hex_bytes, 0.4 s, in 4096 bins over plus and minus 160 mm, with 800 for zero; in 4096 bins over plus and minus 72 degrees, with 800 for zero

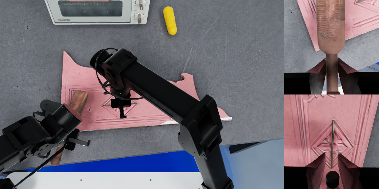R -6 793 304, 1 100 0, 12 0 -99, 23. L -162 768 175, 7 96 28, 97 1 -26, 21. Camera 850, 8 92 38, 100 -9 0

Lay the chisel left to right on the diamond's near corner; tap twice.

8027FC801800800800BA08047FF802800800800FFF
